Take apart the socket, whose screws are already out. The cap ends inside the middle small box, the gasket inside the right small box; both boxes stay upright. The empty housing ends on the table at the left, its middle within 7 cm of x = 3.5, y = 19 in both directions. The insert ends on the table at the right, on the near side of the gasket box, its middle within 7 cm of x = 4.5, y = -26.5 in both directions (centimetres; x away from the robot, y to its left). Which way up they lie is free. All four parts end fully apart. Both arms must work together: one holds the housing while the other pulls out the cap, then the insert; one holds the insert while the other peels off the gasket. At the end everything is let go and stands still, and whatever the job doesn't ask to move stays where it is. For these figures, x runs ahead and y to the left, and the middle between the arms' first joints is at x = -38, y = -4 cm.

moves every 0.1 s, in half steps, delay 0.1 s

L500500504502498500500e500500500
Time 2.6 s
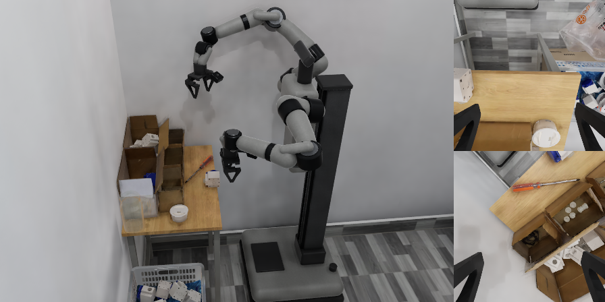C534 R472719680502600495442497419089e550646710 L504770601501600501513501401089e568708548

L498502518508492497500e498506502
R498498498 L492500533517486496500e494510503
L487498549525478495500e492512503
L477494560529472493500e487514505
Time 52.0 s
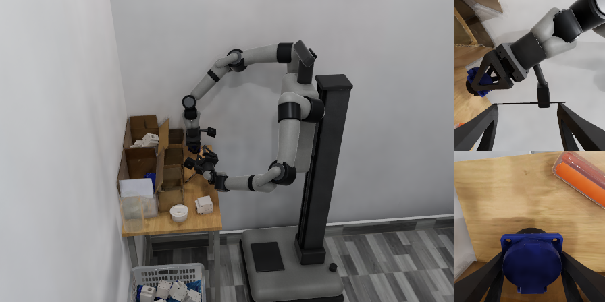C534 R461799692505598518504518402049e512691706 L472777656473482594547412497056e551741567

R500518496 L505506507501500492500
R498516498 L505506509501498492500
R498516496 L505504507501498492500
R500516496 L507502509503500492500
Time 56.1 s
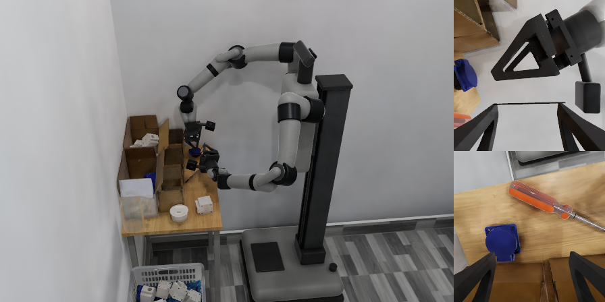C534 R466784678522597507490509401067e512686705 L473778660466485593526404494056e551742568

R516430431487526476500
R513458453490520483500
R507482471493512489500
R504494480497508494500
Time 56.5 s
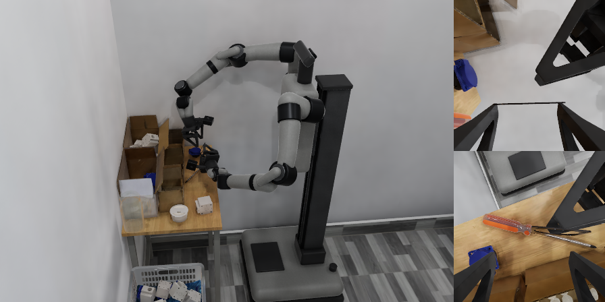C534 R469774666535593494476503403067e513684704 L473778660466485593526404494056e551742568

R504494482497508494500
R506498487499506494500
R506498487497506494500
R506498485497506494500
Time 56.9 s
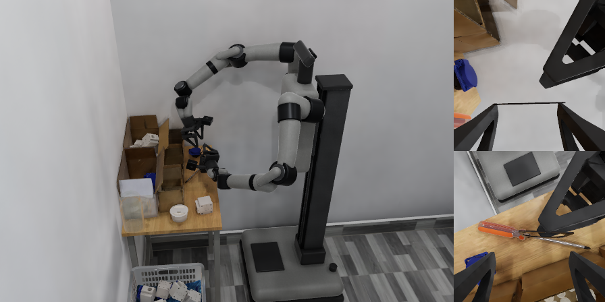C534 R469772663538592490471502404067e512684704 L473778660466485593526404494056e551742568

R506498483497506494500
R505498489
R503500494
hold
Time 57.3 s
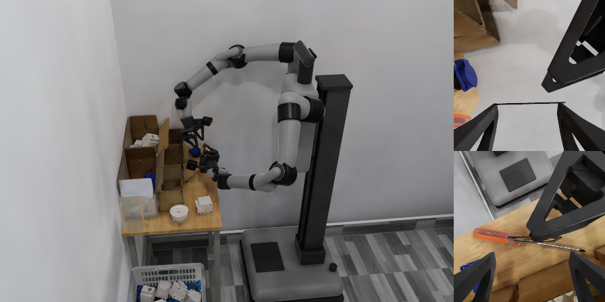C534 R470772661540591488468501405067e512685704 L473778660466485593526404494056e551742568

hold
R504498498
hold
hold
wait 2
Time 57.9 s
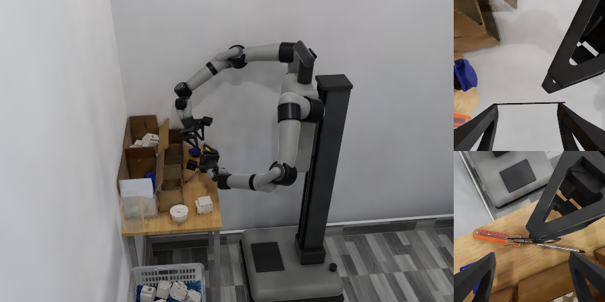C534 R470772661540591487468501405067e512685704 L473778660466485593526404494056e551742568

R506510497
R511518495
R511520493
R508516497500500500500
R508516497
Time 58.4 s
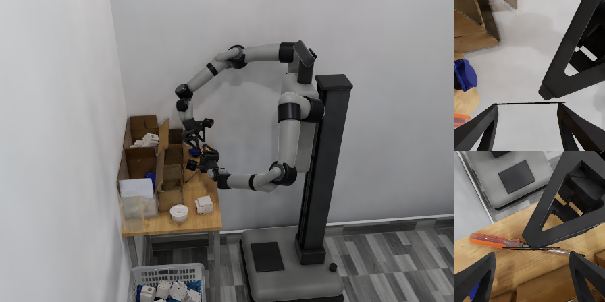C534 R471774659541590487467501405067e512686704 L473778660466485593526404494056e551742568

R510518497
R510518497500500498500
R510518497
R506512499
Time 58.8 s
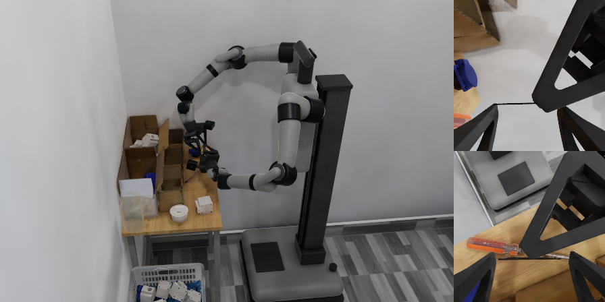C534 R473777659541590486467501406067e512686704 L473778660466485593526404494056e551742568

R504508500
R500504500
R500504500
R500504500
R500504502
hold
